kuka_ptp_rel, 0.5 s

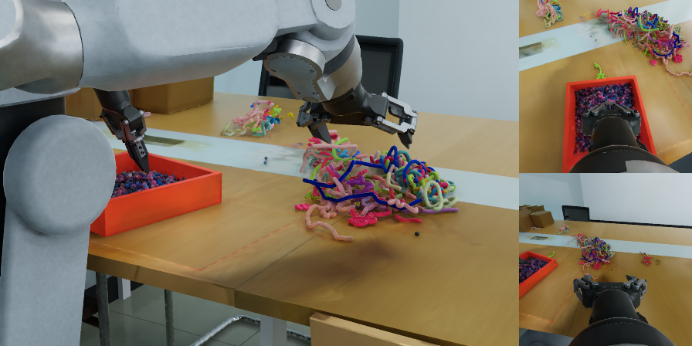R joints -122 73 72 135 19 -33 -37, 295 -353 173, 78 18 -61, 25 -97 3, 102. L joints 11 -38 68 -128 -117 12 -71, 329 103 59, 37 -9 -93, -23 -97 1, 7. Camera -579 -872 416, 75 60 -27, 62 -78 -1

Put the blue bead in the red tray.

L: PTP_REL {A1 -5.97, A2 -0.99, A3 -4.71, A4 4.45, A5 -6.89, A6 5.73, A7 0.70}
L: GRIP(19.9)
